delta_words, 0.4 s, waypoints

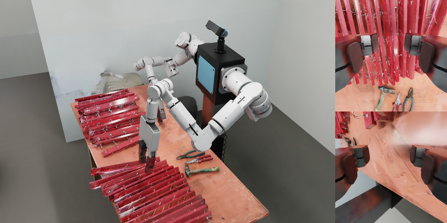R -42 1246 1722, 24 70 -67, -21 71 67, 101. L -119 1149 1161, -12 99 -7, -42 1 91, 68. Camera 1298, 0 56 83, 100 0 0

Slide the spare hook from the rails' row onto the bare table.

R right 3 up 10 near 11 tipaway 1 cw 2 close 7 L left 21 near 2 tipnear 1 tipleft 2 close 12
